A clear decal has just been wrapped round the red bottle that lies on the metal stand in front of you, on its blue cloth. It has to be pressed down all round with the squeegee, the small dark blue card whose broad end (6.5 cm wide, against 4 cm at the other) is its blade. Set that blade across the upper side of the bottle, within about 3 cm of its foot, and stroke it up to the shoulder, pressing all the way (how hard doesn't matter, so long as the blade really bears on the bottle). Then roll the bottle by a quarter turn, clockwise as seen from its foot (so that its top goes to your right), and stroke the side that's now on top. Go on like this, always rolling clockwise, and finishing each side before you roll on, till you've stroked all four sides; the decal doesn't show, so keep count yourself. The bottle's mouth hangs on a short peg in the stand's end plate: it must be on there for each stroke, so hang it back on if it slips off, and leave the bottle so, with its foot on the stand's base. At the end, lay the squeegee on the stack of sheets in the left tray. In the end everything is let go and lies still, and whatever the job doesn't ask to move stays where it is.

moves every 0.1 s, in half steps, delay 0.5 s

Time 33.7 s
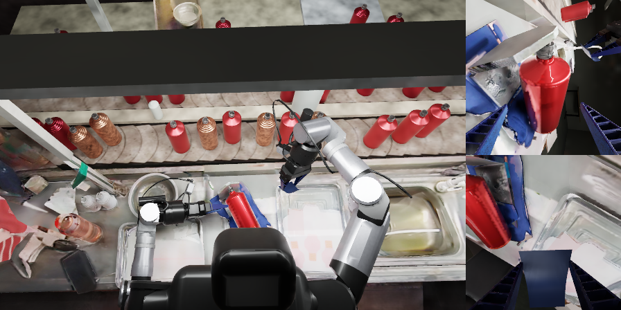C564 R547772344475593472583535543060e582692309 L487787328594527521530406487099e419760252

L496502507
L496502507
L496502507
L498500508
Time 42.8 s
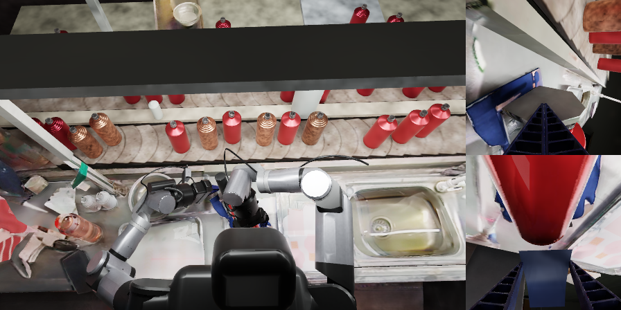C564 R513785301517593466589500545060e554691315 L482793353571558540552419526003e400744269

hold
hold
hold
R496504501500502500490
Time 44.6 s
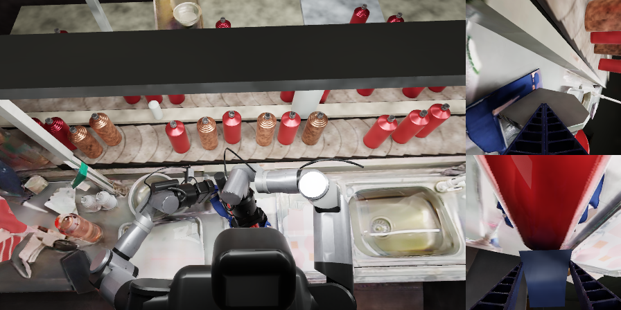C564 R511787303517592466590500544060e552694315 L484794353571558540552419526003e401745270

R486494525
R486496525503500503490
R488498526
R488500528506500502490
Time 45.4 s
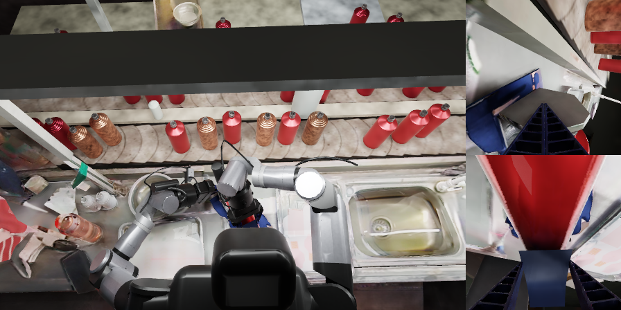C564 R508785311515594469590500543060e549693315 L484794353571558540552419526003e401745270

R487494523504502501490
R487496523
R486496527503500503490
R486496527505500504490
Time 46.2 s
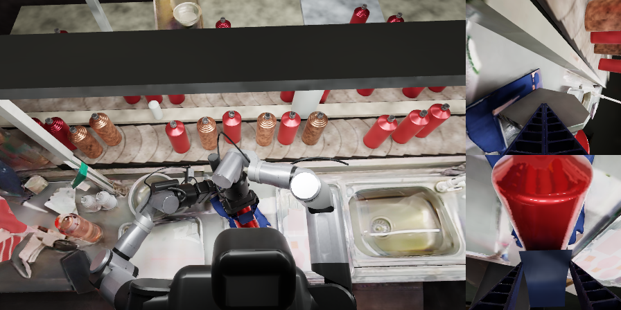C564 R503782320513595473590500543060e545693315 L484794353571558540552419526003e401745270

R488496528505500504490
R487496530505500504490
R488496528
R486500527506500502490
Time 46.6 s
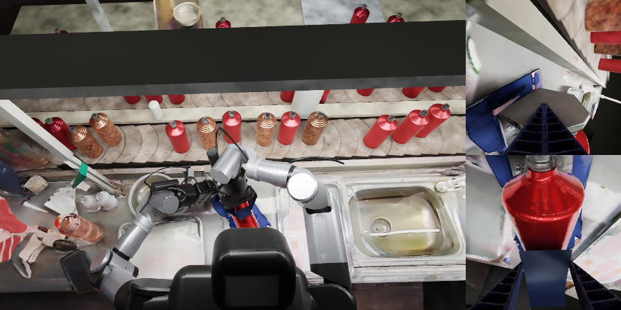C564 R501781324512596475590500543060e543693314 L484794353571558540552419526003e401745270

R485502529506500502490
R487500531506500502490
R487494530507502504490
R488488528507502504490
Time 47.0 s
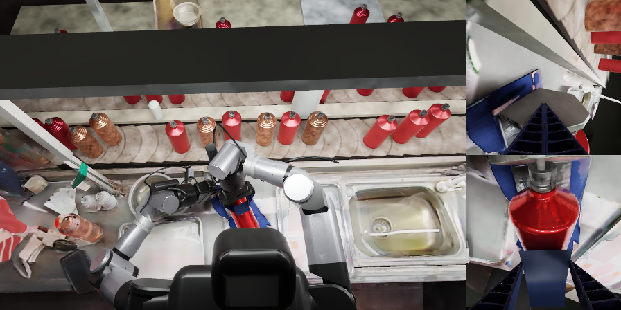C564 R500780328511597476590500543060e540693314 L484794353571558540552419526003e401745270

R488488526506500502490
R490484518
R495480511
R501470504
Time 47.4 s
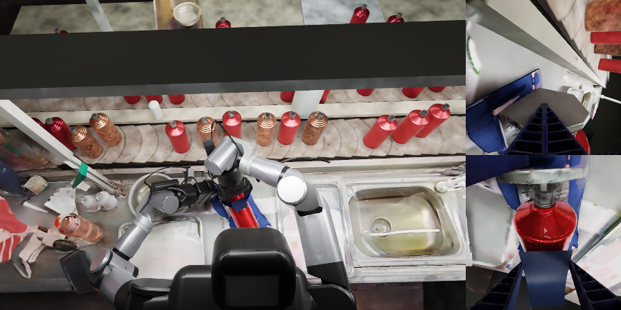C564 R497779332510597478590500543060e536694313 L484794353571558540552419526003e401745270

R507464498
R505476497
R498496499
R496504499
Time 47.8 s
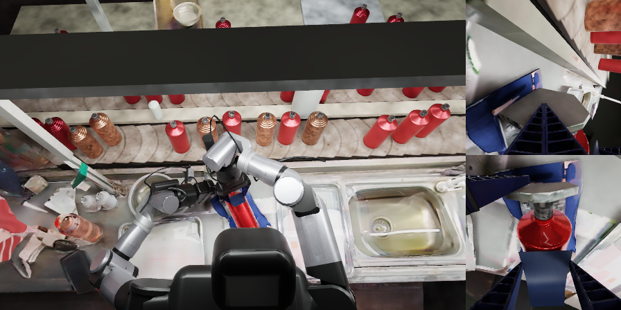C564 R496775336510598481590500543060e535692313 L484794353571558540552419526003e401745270

R498506501
R500500500
R500500500
hold
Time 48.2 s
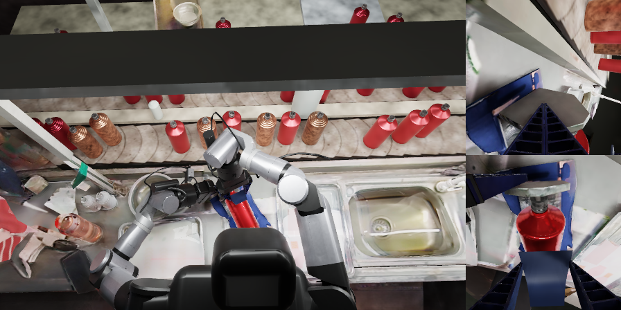C564 R497772336509598481590500543060e536690313 L484794353571558540552419526003e401745270

hold
hold
hold
hold
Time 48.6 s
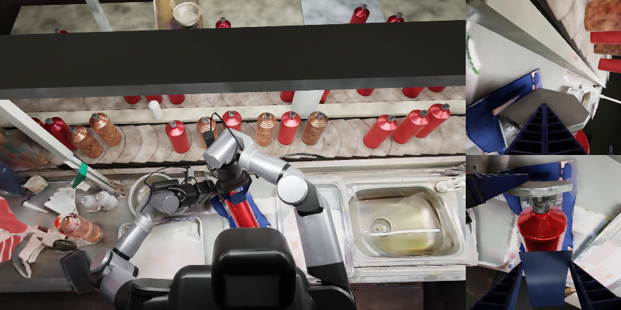C564 R497772335509598481590500543060e536690313 L484794353571558540552419526003e401745270

hold
R512496501499500502490 L488492497
R526494504498500506490 L479484494
R558490509497502512490 L457468489500502500540
R581486509493500517490 L441454487502502501540
R608488515494500521490 L456456472506512495540
R618492516493502525490 L483464453506522487540
R621500515493502525490 L513482441512526481540
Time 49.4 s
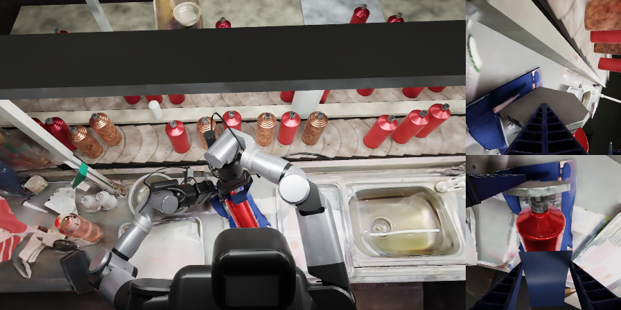C564 R501771336506598481590503543060e545689314 L481792351571558538552419527009e398743268

R613506515493502525490 L533494437519530477537
R599512512494502521490 L542508444521526477521
R590514514495504517490 L537516461523518480508
R568512510496504513490 L529520471520512483500
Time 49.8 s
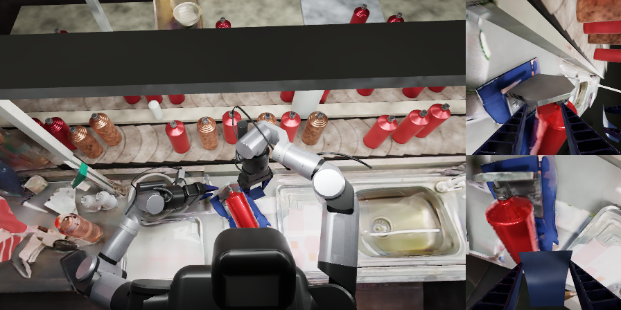C564 R520769340493597477589516543060e563688314 L476785343578554532550416520063e395741264

R558512509497504510490 L523522480515508486500
R538508505498502508490 L513518491511504491500
R528506504496504505490 L507514498508502494500
R512502503 L501508502
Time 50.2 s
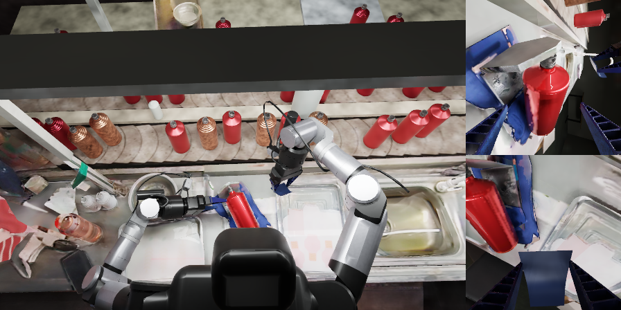C564 R543771343477594473585533542060e581691309 L486786329592534521536407493099e400748258

R504502501 L496504507
L494500507
L496500507
L495500509
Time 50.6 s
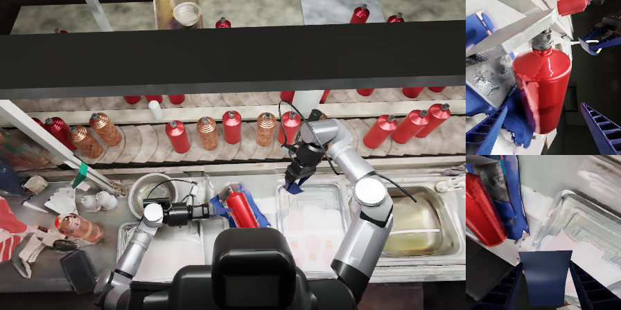C564 R550772344473592472584537540060e584693308 L489789326595526518529406485099e404752256

L493502508
L493500508
L495500509
L496500507
L496500507
L496500507
L495500509
L495500509
L496500507
L496500507
L496500507
L496500507
L496500507
L496500507
L496500505
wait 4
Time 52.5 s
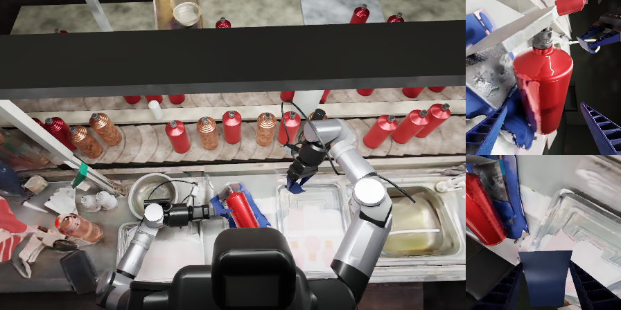C564 R550773344472592471584538540060e584694308 L489789327595526519529405485099e405753256

L506502502500500500496
L512504501
L530508503
L544512505
L550512507501504498500
L550514507
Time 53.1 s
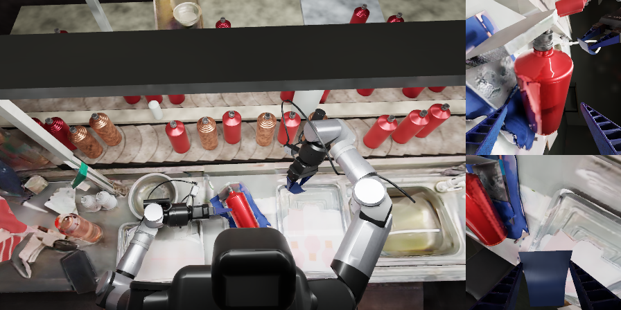C564 R550773344472592471584538540060e584694308 L489789327595526519529406484098e406753256

L540512506
L529508502
L515504500500502500460
L507502496498502499460
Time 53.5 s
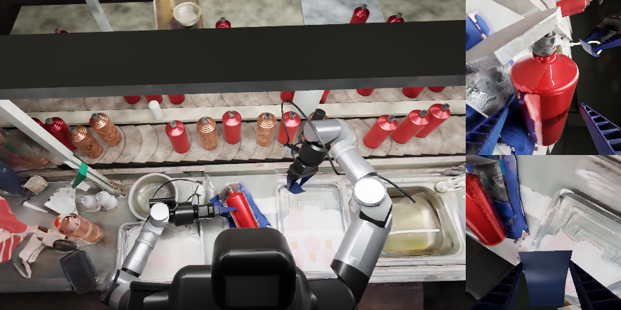C564 R550773344472592471584538540060e584694308 L497791329595526519529406484096e410755259

L503500497498500499460
Re498490499 L503502497500500500460
Re498488499 L503500497499500502460
R503500503 L502498499499500504460
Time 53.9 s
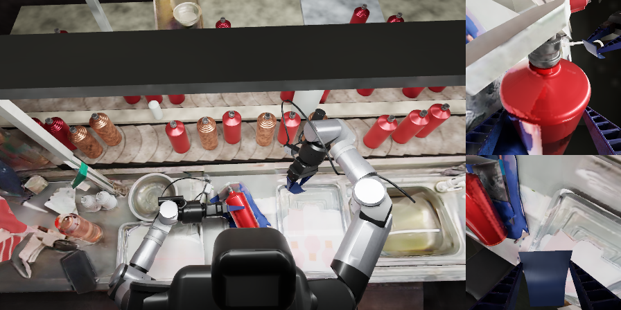C564 R550773344472592471584538540060e584693308 L502793330595525518528406484082e413756261

L501494498496498507490
L500492500494498513490
L502494501492494521490
L502496501489492524490
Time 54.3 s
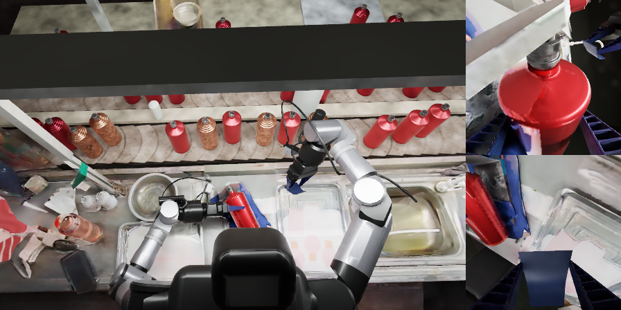C564 R550773344472591471584538539060e583693308 L502793330595527518529406484082e412755261

L502496499488492528490
L502496499486492533490
L502496499485490537490
L503496497485490537490
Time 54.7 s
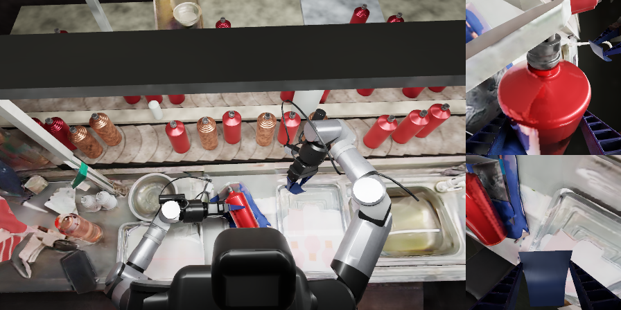C564 R550773344472592471584538539060e583692308 L502793330590540520542409492082e408752263

L503496497485492535490e522488552
L503496497485492535490e535490556
L503498497485492537490
L503496497485492537490
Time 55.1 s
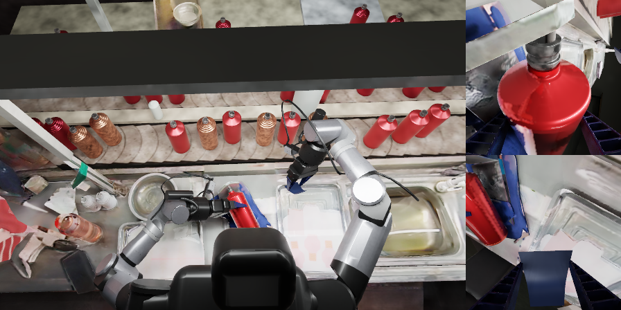C564 R550773344472592471584538539060e583692308 L501794330577560520561421506082e405748269

L503496497483492537490
L504496499483492537490
L504498501485490537490
L502498501485490537490
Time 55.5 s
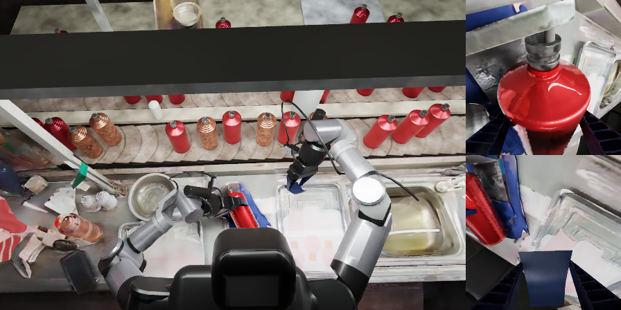C564 R550773344472592471584538539060e583692308 L500794330556581517579442521082e410744281

Re498488499 L500498500483490537490
Re498488499 L500496500483490537490
R504500499 L498498499481490536490e578442546
L498498499482488534490e578438540
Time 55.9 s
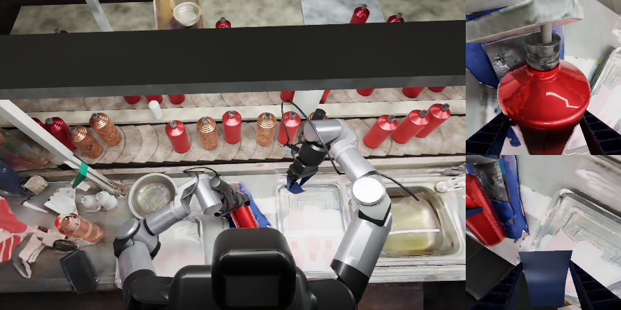C564 R550773344472592471584538539060e583692308 L500794330530595509589469533082e423738294

L496498507487488530490
L498498501487492523490
L498500501489494516490
L498500501493496510490e528466510
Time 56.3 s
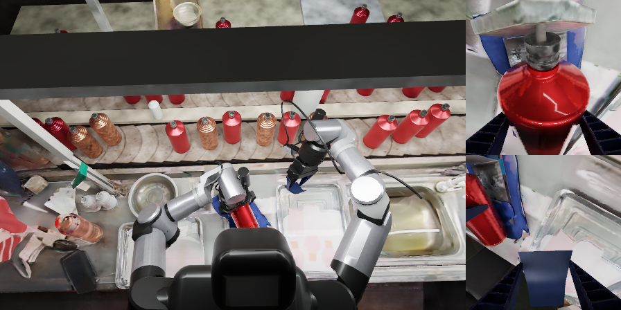C564 R550773344472592471584538540060e583691308 L500794329504600496590498543082e439731303

L498502499496498505490e509468511
L496502505
L498502499500500500517
L501502498500500500517
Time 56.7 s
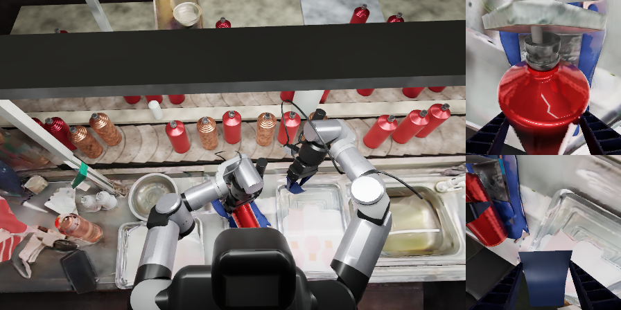C564 R550773344472592471584538540060e583691308 L499794330488598486586517548082e451722308

L501502498500500500515
hold
hold
hold
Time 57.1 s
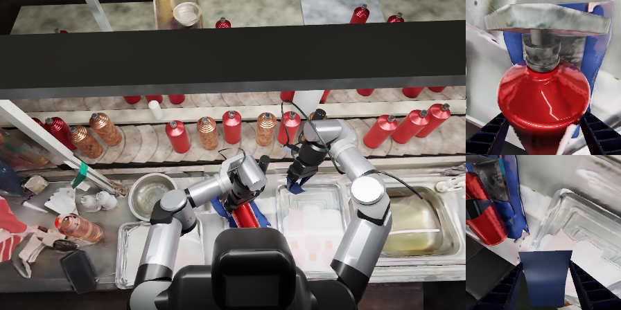C564 R550773344472592471584538540060e583691308 L499794330486598486585519549083e453719308

hold
hold
hold
R498500499 L500492500501502498500
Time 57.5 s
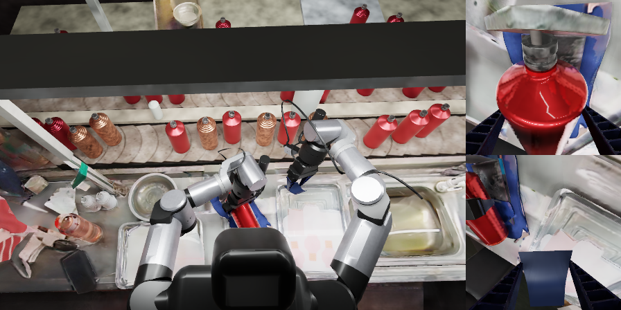C564 R550773344472592471584538539060e583690308 L499795330486598486585519549097e452719309

R495500496 L500484500502502494500
R480504475500498492490 L500460500507504483500e439468517
R467510457500498487490 L501440498512508474500e411460518
R442514429497494482490 L488430511520516468500
R430518413495494476490 L485430514520518462500
R419518401495490474490 L464444529523518457460
R419520399496492472490 L453456538527520452460
R422520398496492472490 L434478547529510446460
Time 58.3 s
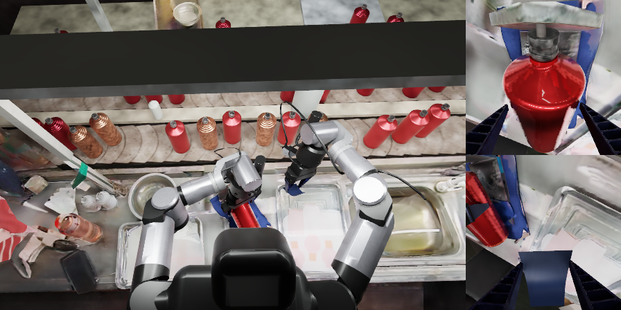C564 R547773340477593471586534539060e583689308 L499787330497600491588507547097e441716310

R423518400497492474490e417512526 L428492552530502440460
R433516416498492479490e421520520 L421524550529490444460
R440514428497494482490 L425546549527480445470
R460518459500496487490 L444560535517478457486
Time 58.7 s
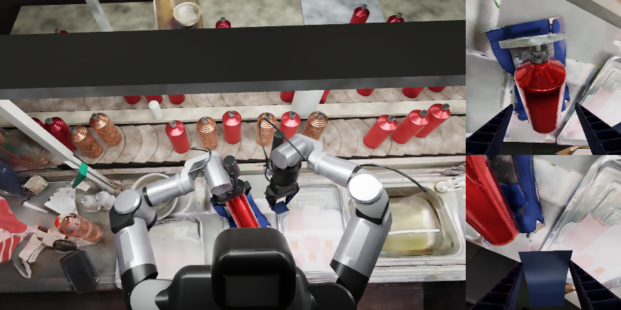C564 R531777321496595468590517539060e577686310 L493776336527596507590472533065e416715303

R473522479500496494490 L455566531512476468500
R484522497 L494552519506484479500
R487522500 L513548512501490490500
R493516502 L533532510
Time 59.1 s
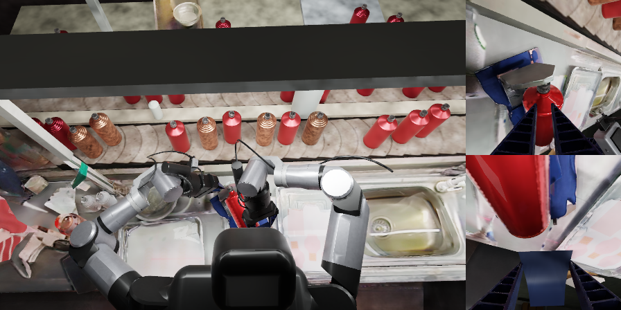C564 R517781303513593467591503542060e562687314 L480778347564572528568430523010e393722283

R496510501 L532530505
R499504502 L528518504
L522514504
L513510504
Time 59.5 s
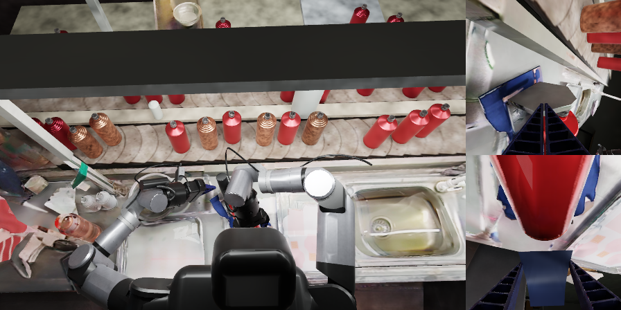C564 R513785301516593467590500543060e555690315 L477789352571558539552419526005e391733272

L508506502
Re504512501 L504502499
Re504510501
hold
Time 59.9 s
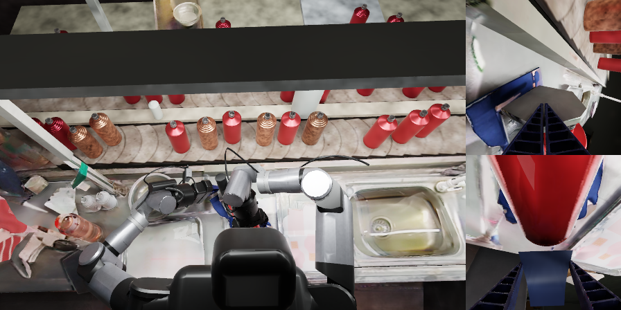C564 R512786301516593467590500543060e554691315 L483794352571558540552419526005e395737273

hold
hold
R498502508501494498490
R497506516501486496490
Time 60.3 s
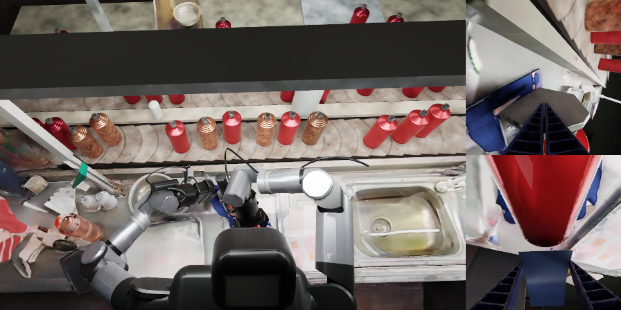C564 R513786301516593467590500544060e554692315 L483794353571558540552419526005e396737274

R499508512501490496490
R500508506
R501508504
R499510502
R499510504
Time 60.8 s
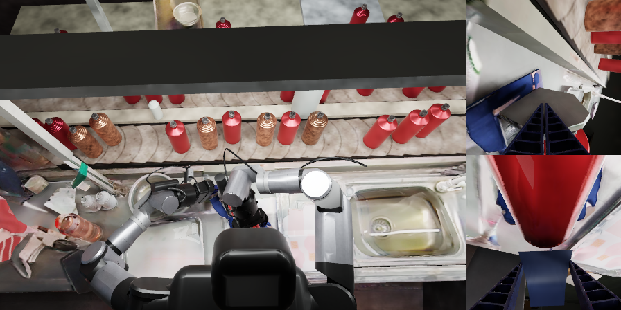C564 R512787302519593468588499548060e553692315 L483794353571558540552419526005e396737274

R498508506
R497502512504500501490
R494498515
R491494522
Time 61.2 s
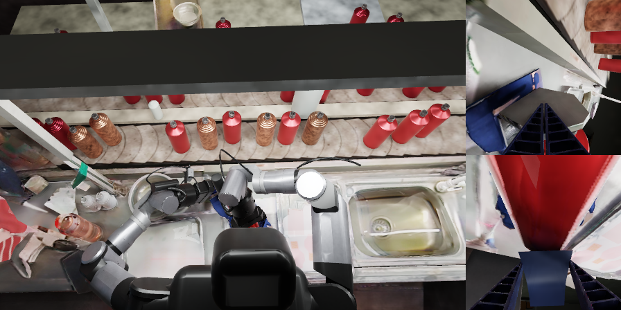C564 R512788303520593468587498549060e550693315 L483794353571558540552419526004e396737274

R488494526505500504490
R486496527505500504490
R486496525
R488496528506500502490
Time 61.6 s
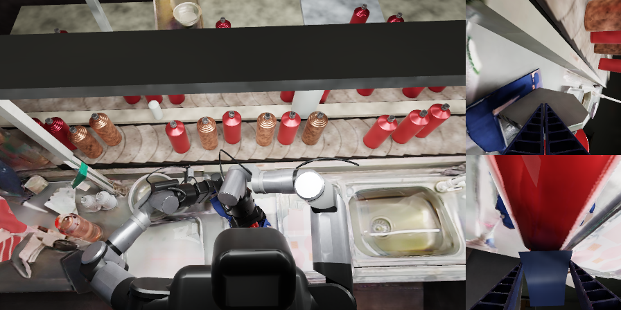C564 R512788304520593468587498549060e550694315 L483794353571558540552419526004e396737274

R488492526506500502490
R488492526505500504490
R486494525
R486496525504500501490
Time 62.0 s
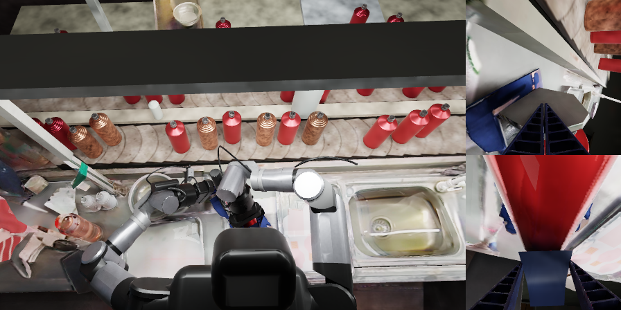C564 R510786308519593470587498549060e548693315 L483794353571558540552419526004e396737274

R486496525
R488494526506500502490e496506499
R488490526505500504490e500504500
R487496521503500503490
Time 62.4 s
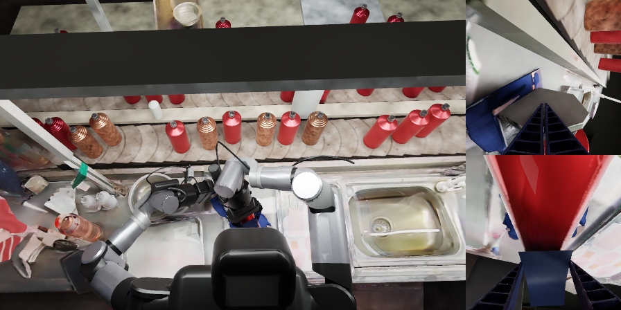C564 R508785313518594472587498548060e547692315 L483794353571558540552419526004e396737274

R489496522
R487496521504500501490
R486494525506500502490
R486494525
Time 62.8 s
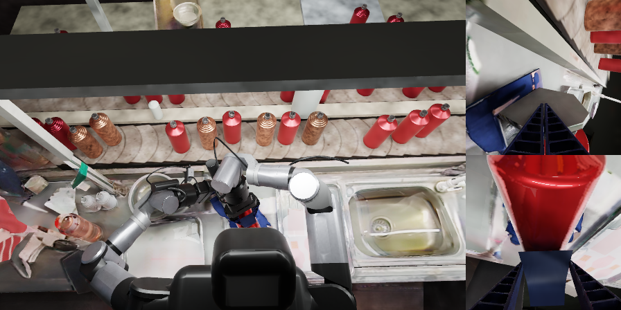C564 R505783317516595474587498549060e545693315 L483794353571558540552419526004e396737274

R488494526505500504490
R489494524
R488494526
R487496523504500501490
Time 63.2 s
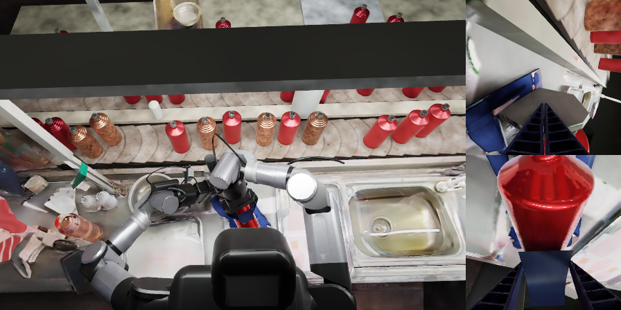C564 R503782321516596476587498549060e543693315 L483794353571558540552419526004e396737274

R487496523
R488494526506500502490
R488494526506500502490
R488498526506500502490
